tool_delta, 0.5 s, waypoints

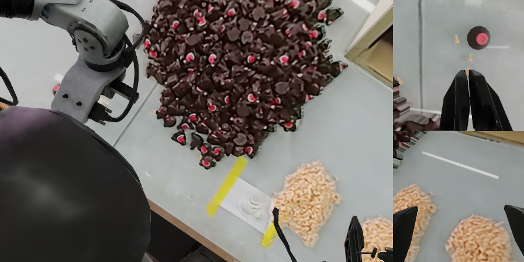R 246 607 -33, 15 60 79, 97 5 -23, 82. L -133 676 168, -13 97 -22, -87 0 49, 3. Camera 693, 0 99 16, 100 0 0

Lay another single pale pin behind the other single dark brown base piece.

R500500500500500500501 L500503503499501499516
